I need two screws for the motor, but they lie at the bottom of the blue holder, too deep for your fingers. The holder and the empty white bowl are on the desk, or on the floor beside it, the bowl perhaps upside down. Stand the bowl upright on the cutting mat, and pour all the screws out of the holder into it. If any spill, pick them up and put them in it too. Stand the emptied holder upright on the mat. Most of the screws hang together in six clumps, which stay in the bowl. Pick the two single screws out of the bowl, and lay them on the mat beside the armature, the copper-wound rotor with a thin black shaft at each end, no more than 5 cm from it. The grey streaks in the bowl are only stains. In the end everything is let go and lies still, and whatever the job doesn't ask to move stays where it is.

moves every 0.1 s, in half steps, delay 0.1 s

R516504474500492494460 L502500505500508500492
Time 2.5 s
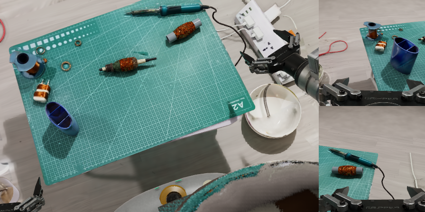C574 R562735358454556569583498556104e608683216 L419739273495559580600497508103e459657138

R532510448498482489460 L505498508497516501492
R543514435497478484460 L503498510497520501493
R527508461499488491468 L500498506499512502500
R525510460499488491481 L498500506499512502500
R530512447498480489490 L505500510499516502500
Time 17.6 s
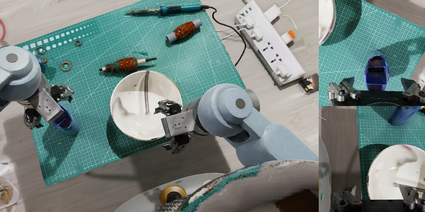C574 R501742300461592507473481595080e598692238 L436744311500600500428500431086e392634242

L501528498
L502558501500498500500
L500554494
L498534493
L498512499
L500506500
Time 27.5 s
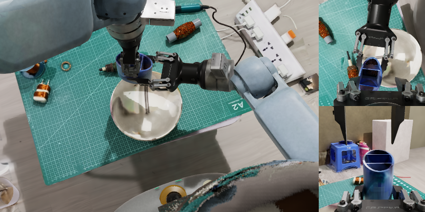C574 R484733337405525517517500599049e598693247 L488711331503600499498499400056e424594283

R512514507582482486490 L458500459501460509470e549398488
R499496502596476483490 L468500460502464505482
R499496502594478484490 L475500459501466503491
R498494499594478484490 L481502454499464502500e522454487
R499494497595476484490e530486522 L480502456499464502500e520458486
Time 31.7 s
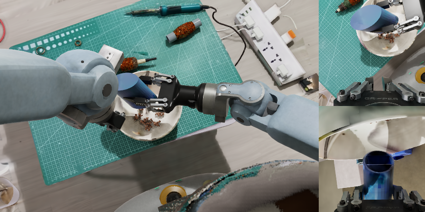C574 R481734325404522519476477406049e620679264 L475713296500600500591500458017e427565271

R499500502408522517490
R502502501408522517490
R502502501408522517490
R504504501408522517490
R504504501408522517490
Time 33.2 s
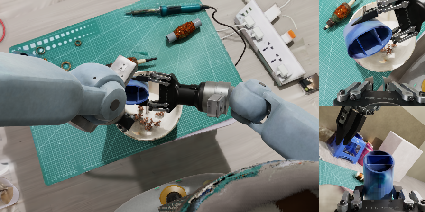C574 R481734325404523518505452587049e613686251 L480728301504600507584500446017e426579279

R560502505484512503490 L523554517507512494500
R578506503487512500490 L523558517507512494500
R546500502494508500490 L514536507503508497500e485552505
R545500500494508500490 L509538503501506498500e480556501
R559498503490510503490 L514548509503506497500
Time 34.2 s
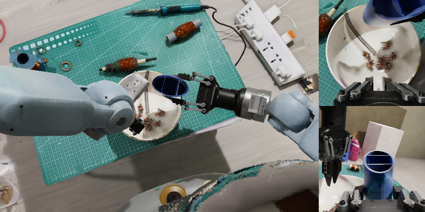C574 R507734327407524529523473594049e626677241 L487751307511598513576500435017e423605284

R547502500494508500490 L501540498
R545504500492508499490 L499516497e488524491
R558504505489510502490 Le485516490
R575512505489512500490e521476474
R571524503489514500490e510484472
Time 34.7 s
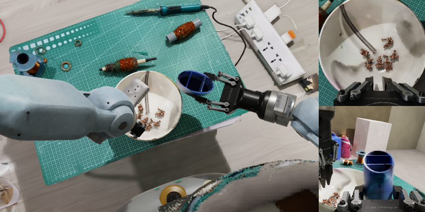C574 R522735328410525536532482593049e633670237 L487757306511599513576500435017e422613284

R570534502487514501490
R561536502487512501490
R557544502489512502490
R555552501489512502490
R555560501487514500490
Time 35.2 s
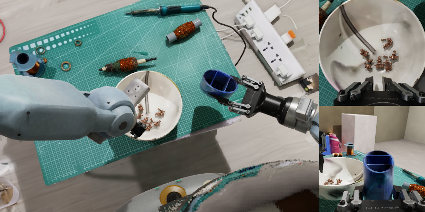C574 R537743329414528543543492590049e634668233 L487757306511599513576500435017e422613284

R534538500492508499490
R522534499494504500490
R517538500496504500490e478522492
R519542501496506500490e474524490
R517534500 Le493506495
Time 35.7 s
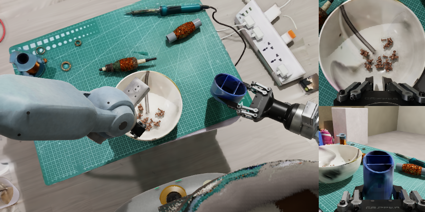C574 R544753329417531546548499588049e632670232 L487757306511599513576500435017e422613284

R516524504 Le493506495
R510520502497502501490
R507518498
R503512497
R503512499e486512491
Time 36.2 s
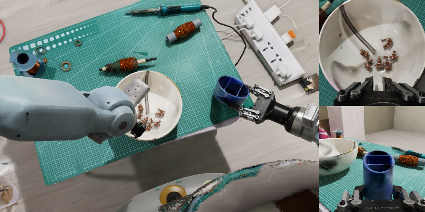C574 R547758330418531548550500586049e629673232 L487757306511599513576500435017e421614283

R499514497e482514491
R502516501
R504512501
R503508499
R499504497
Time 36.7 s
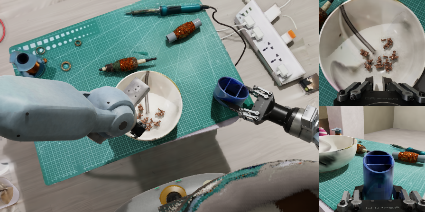C574 R547761330418531548550500586049e626675231 L487757306511599513576500435017e421614283

R499502497
hold
R500502496
R500502496
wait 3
R500500500500502500537 L506502507498484499500
R500500500500502500537 L513504511495470496500
R500500500500500500533 L520504516496464494500
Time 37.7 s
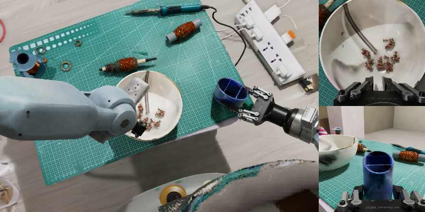C574 R547761329418531548550500586061e626675231 L487758307511599512581499441017e421615283

R499498502500500500515 L517504517495464496500
R524488488 L517504513495470496500
R551480472 L514504514497474497500e493534491
R565480462e523468462 L513504511496476499500e493534489
R537488475e506486468 L511502506496486499500
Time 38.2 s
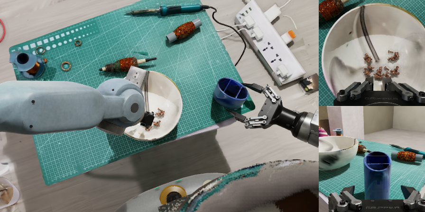C574 R553759326418531548550500586085e629672228 L491758310510599511594494466017e420622282

R532474482 L512502509497484497500
R536456477 L512504509497476497500
R544454474 L512504509497476497500
R531446480e518460462 L512502509496478499500e497530490
R523436483e515460459 L513502511496478499500e498534489
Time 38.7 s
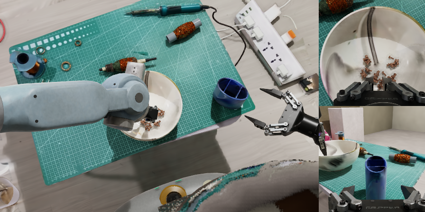C574 R563751320418531548551501586085e634664221 L493759312510599510598492484017e420627281

R522426487 L515504510497476497500
R512454490 L508504507499484497500
R503482497 L510504508497480497500
L515504512495468496500
Re486510486 L517504517495464496500
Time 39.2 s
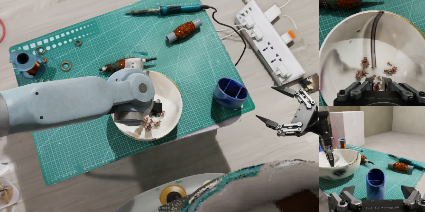C574 R566740318418531548551500586085e637657216 L496760314510599509599490504017e420633279

Re484512486 L522504517495464496500e504552482
L522504517495464496500e503562475
L523506513493462495500
L519508513493464495500
L520508516495466496500e513556477
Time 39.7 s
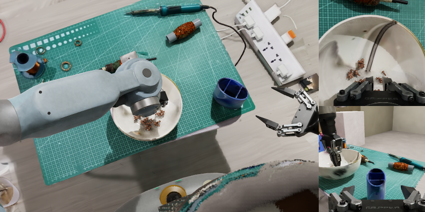C574 R566740318418531548551500586085e636658214 L500761318510599507592488537017e422644275

Re485510488 L515520510497478497500e513564471
Re484512486 L516534502497488497500
L504532500
L507518503e509530486
L506508502e503524486
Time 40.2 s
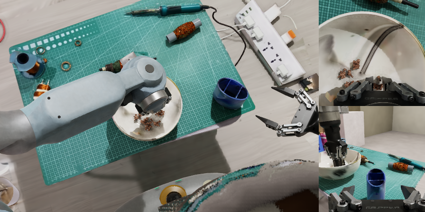C574 R566740318418531548551501586085e634659213 L502766320510599506586488549017e425653272

L506502496
L503502499499500497484
L501502498500500500484
L501502498500500500491
hold
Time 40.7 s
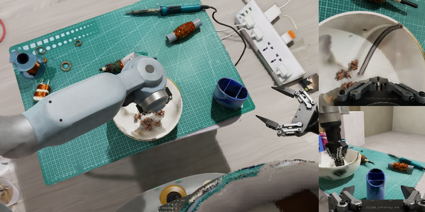C574 R566740318418531548551500586085e634660213 L502767320511599506586488549005e425656270

hold
hold
L502482501
L500468500
L499462504
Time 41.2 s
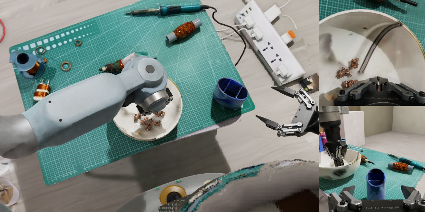C574 R566740318418531548551500586085e634660213 L503766320511599506586488549005e425656270

Re490508492 L500466506e490508486
Re488508491 L500472504e493514485
L504480500
L503484499
L499482502
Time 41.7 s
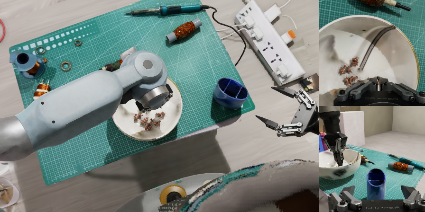C574 R566740318418531548551501586085e632661212 L503759320511599506586488549005e423656269

L499480504
L498480506
Re490508492 L499488504e498506493
Re490506492 L499494504e500508494
hold
